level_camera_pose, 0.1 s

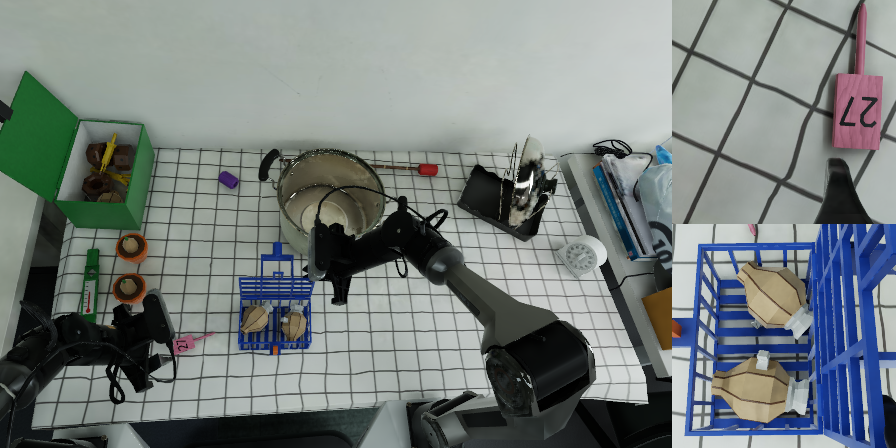R 69 730 277, -58 81 -2, -4 0 100, 9. L -186 804 150, 35 92 16, 44 -2 -90, 45. Camera 864, 14 88 46, 99 -16 0
R517683319442581498496500600009 L453701288535592516544498410045

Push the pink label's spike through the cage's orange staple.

R517682309442581497495500600008 L456707290537592516542499409046
